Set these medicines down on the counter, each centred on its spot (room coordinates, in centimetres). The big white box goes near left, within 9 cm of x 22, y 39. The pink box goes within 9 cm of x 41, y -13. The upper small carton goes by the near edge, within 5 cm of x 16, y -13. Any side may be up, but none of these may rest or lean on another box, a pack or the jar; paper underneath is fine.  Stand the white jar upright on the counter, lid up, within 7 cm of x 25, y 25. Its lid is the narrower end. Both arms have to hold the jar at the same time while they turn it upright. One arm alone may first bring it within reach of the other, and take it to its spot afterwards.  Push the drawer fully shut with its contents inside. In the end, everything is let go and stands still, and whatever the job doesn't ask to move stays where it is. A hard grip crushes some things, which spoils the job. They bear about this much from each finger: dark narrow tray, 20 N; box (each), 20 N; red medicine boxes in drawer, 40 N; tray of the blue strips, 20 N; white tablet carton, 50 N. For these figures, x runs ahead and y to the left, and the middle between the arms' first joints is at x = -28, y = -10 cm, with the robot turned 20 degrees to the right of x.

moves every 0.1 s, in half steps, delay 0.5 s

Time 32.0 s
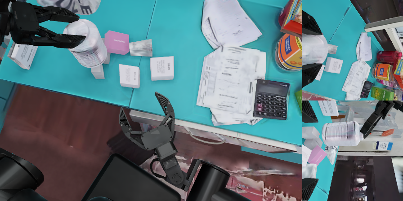C576 R493666296458505591591499542102e587646188 L453644338574563524532499405058e365635266

R633500446490490490500e486448404 L454554520499504503490
R633502446488492491500e482458421 L475568505
R629508443486490492500 L486576499
R599508459490494494500 L493570495
R571506475493498495500 L493560495
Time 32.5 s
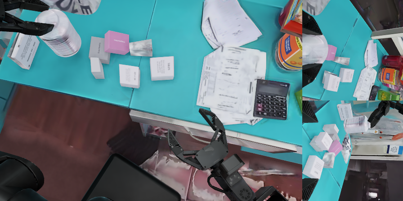C576 R525666281448519583585500553102e595628156 L431649350575562523529500404058e362634259

R529504486 L494538497
R510504494 L494522497
R495504496 L494506497502502503519
R495506496 L494502497502502503519
R495506496 L494500497502502503515
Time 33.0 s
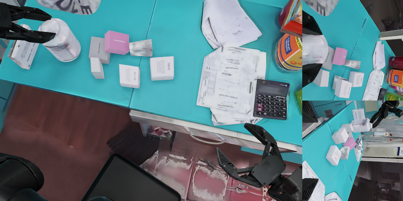C576 R553666269442529576580500561102e592618140 L427666352575562521528499404058e362637256

R495504496 L494500497502502503506
R496504498 L494500497
R496504498 L494500497
R497502499 L496500498
hold
